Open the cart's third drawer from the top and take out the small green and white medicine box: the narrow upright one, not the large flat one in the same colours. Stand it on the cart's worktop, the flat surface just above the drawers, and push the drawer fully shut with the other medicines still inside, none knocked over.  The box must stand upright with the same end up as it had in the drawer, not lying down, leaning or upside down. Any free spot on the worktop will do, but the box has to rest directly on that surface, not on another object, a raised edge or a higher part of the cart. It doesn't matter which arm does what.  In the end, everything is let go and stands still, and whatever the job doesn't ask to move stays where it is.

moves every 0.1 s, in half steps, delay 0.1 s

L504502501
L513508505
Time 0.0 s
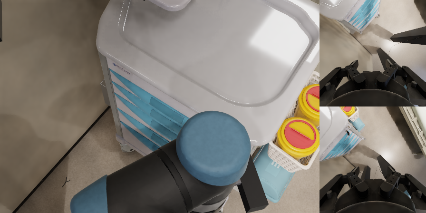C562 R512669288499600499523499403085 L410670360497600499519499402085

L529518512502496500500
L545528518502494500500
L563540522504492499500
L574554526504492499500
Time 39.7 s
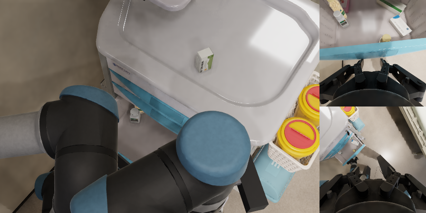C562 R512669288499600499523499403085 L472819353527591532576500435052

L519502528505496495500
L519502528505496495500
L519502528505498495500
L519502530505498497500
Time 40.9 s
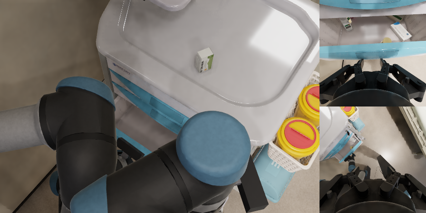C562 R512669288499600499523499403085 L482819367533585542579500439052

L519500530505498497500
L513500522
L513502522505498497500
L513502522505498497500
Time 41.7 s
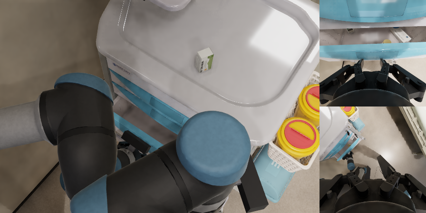C562 R512669288499600499523499403085 L488819376535580548581500441052

L519502528505500497500
L519502528505500497500
L513502522
L511502522505498497500
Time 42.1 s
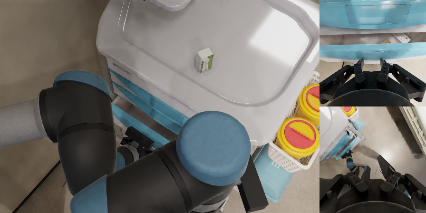C562 R512669288499600499523499403085 L491819380537578550581500441052

L511502522
L514502525505498497500
L513502522503500497500
L513502520505500497500
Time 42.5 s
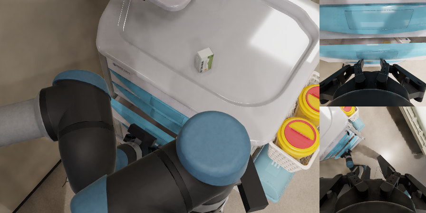C562 R512669288499600499523499403085 L494819383538576553581500442052

L510502518
L510502518503498497500
L508502517
L508502515503500497500
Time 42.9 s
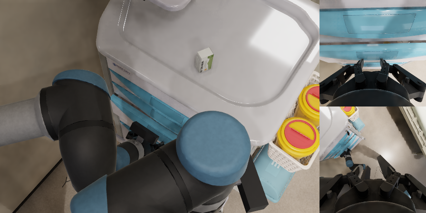C562 R512669288499600499523499403085 L496820387539574555581500442052

L507502513
L507502511
L505502511
L504502509501498498500
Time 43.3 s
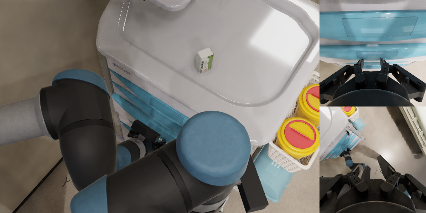C562 R512669288499600499523499403085 L497820388540573555581500441052

L504502509
L504502507
L504502507
L504502507
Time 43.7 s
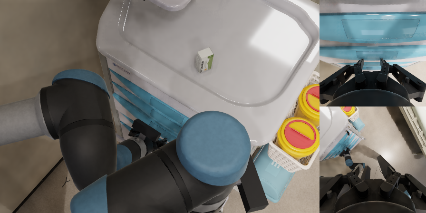C562 R512669288499600499523499403085 L498820390540572556582500442052

L504502507502500500500
L503502505
L503502505
L503502505
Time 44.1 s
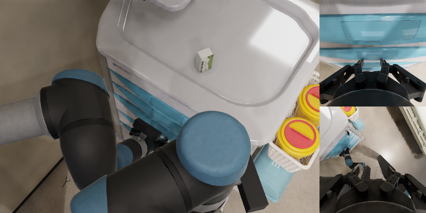C562 R512669288499600499523499403085 L499820391540572557582500442052

L501502506
L501502506502500500500
L503502505
L504502507
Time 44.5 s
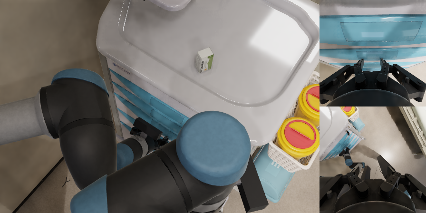C562 R512669288499600499523499403085 L499820391540571557582500442052

L503502505
L501500506
L501500506
L501500506
L503500505
L501498504
L501498504
L501498504
L503498503
L503498503
L503498503
L503498503
L503498503
L503498503
L503498503
L481494472503500497500
L441480415509500494500
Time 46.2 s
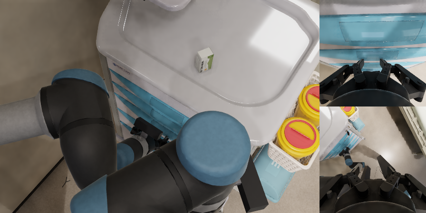C562 R512669288499600499523499403085 L499820391540571557581500442052

L424470394510500491500
L449478430507500494500
L483494479
hold
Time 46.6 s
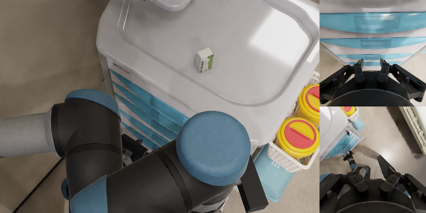C562 R512669288499600499523499403085 L490816378543567561581500442052

hold
hold
hold
hold
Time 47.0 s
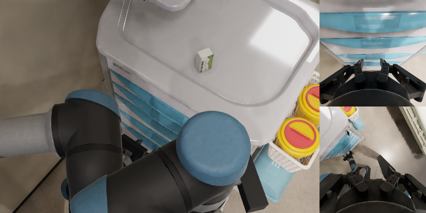C562 R512669288499600499523499403085 L490816378543567561581500442052

hold
hold
hold
hold
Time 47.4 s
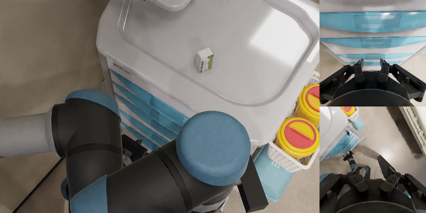C562 R512669288499600499523499403085 L489816378543567561581500442052

hold
hold
hold
hold
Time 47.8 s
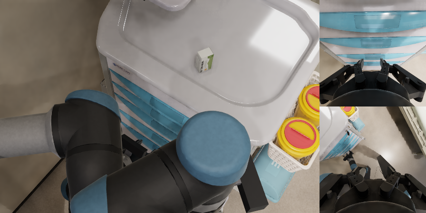C562 R512669288499600499523499403085 L489816378543567561581500442052

done
